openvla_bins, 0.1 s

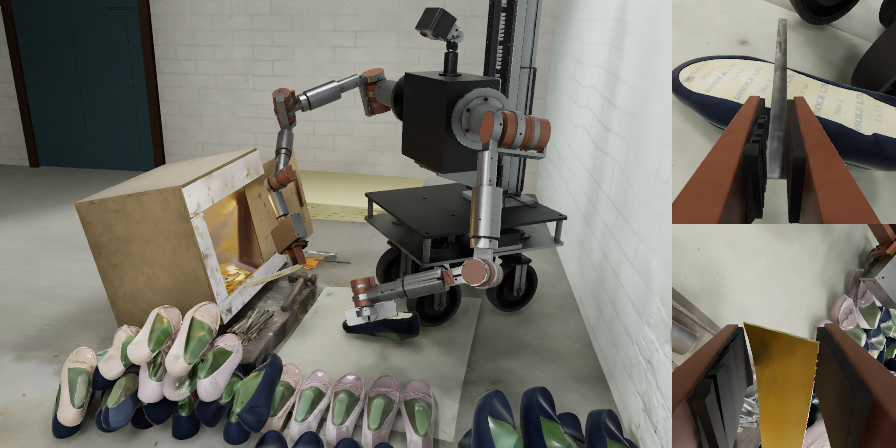R -120 125 1936, 34 90 -26, 50 -40 -77, 27. L 118 276 1830, 13 16 98, 97 -22 -10, 8. Camera 1012, 0 -94 -34

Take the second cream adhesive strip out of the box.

135 127 119 117 143 114 79 130 131 128 128 129 126 3
